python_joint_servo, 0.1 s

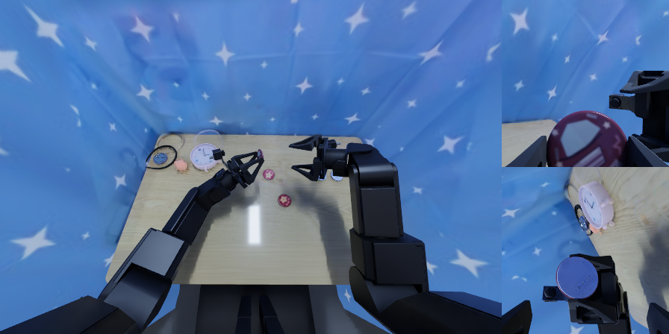R joints -6 9 0 -113 -80 -58 72, 488 -112 206, 35 83 -43, -49 -22 -84, 72. L joints 5 -10 -21 74 45 -51 4, 498 1 186, 51 -80 32, -80 -30 53, 51. Torso joints 32. Base. Camera 218 27 613, 50 -1 -87, -1 -100 1
right.servo_j([-0.107, 0.158, 0.004, -1.966, -1.393, -1.008, 1.264])
right.gripper.move(0.072)
left.servo_j([0.088, -0.168, -0.362, 1.295, 0.778, -0.894, 0.066])
left.gripper.move(0.051)
torso.move(0.032)
base.move(0.000, 0.000, 0.000)

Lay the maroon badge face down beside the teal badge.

right.servo_j([-0.106, 0.137, -0.015, -1.966, -1.470, -1.012, 1.251])
right.gripper.move(0.073)
left.servo_j([0.150, -0.129, -0.374, 1.191, 0.757, -0.996, 0.178])
left.gripper.move(0.009)
